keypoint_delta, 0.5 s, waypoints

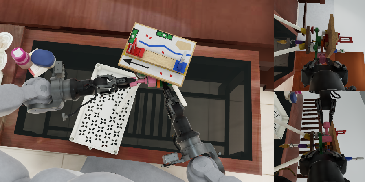R 84 913 298, -36 0 93, 1 -100 0, 10. L -10 886 295, 99 1 13, 0 -100 3, 26. Camera 1193, 0 96 29, 100 0 0

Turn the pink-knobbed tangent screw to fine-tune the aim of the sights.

R501500500500490501500510501 L501501499502527488499470512
